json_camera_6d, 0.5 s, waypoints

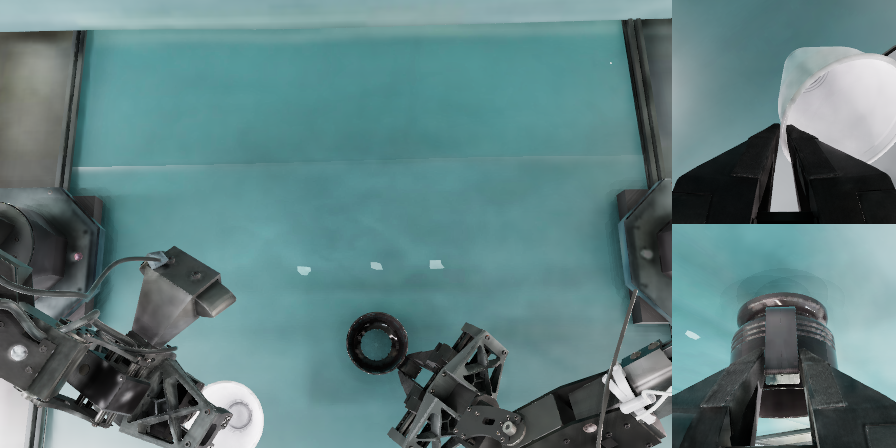R 93 176 704, -37 -7 93, -61 78 -18, 15. L -146 180 595, 27 39 88, 82 39 -42, 2. Camera 811, -2 -26 -97
{"right": {"position": [0.093, 0.176, 0.704], "rotation": [0.705, 0.628, 0.330, -0.606, 0.775, -0.179], "gripper": 0.015}, "left": {"position": [-0.146, 0.180, 0.595], "rotation": [0.505, -0.837, 0.212, 0.820, 0.390, -0.419], "gripper": 0.002}}

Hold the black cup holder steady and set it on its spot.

{"right": {"position": [0.084, 0.213, 0.690], "rotation": [0.853, 0.318, 0.415, -0.234, 0.942, -0.240], "gripper": 0.000}, "left": {"position": [-0.140, 0.180, 0.598], "rotation": [0.505, -0.835, 0.217, 0.821, 0.388, -0.420], "gripper": 0.002}}
